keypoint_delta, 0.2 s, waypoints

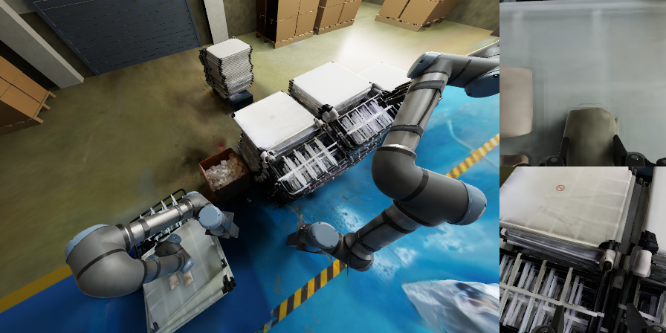R 625 474 632, -46 80 39, 64 0 76, 60. L -623 1174 -21, -11 98 14, 79 0 61, 42. Camera 1592, -6 86 51, 100 7 0

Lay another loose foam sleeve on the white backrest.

R500500500503500504497500497 L500500500515500512485500489
